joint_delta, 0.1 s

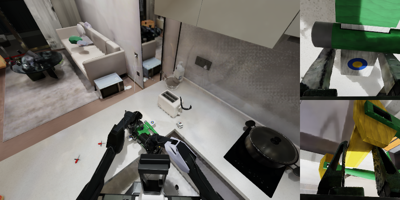R joints 53 136 -109 52 -25 -105, 320 -16 80, 30 -13 -95, 41 91 1, 31. L joints -24 153 -156 86 8 21, 426 162 71, 0 7 -100, -71 -70 -5, 56. Camera -50 2 966, 70 3 -72, 4 -100 0

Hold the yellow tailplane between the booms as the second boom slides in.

R500500500500500500486 L487509486467490494499
